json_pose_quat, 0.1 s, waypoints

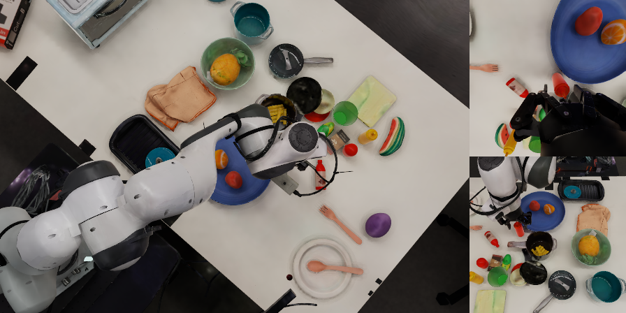R 637 -305 78, -1 1 -100, 0 100 1, 68. Camera 415 -299 1410, 9 8 -99, 66 -75 0
{"arm": {"position": [0.637, -0.305, 0.078], "rotation": [0.007, 0.001, -1.000, -0.006], "gripper": 0.068}}

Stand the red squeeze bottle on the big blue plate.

{"arm": {"position": [0.637, -0.305, 0.077], "rotation": [-0.004, 0.005, -1.000, -0.002]}}
